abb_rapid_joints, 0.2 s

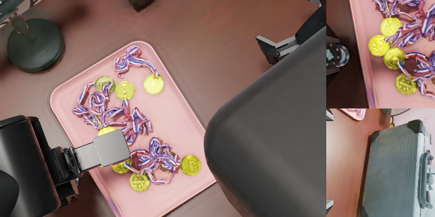R joints 57 -10 -3 -141 -7 28 4, 260 -224 148, 80 15 -58, 17 -99 -1, 107. L joints -87 40 -140 -121 38 49 -10, 265 215 41, 0 0 -100, -96 28 0, 38. Camera 132 101 946, 14 -11 -98, -60 -80 0
T_ROB_R: MoveAbsJ [56.5,-10.1,-3.0,-140.9,-6.7,27.8,4.3], vmax, fine, tool0;
T_ROB_R: g_MoveTo 106.6;
T_ROB_L: MoveAbsJ [-86.6,40.2,-140.0,-120.9,37.7,48.9,-9.8], vmax, fine, tool0;
T_ROB_L: g_MoveTo 38.0;

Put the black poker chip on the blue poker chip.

T_ROB_L: MoveAbsJ [-85.1,39.3,-140.0,-118.9,37.2,48.0,-9.5], vmax, fine, tool0;
T_ROB_L: g_MoveTo 27.2;
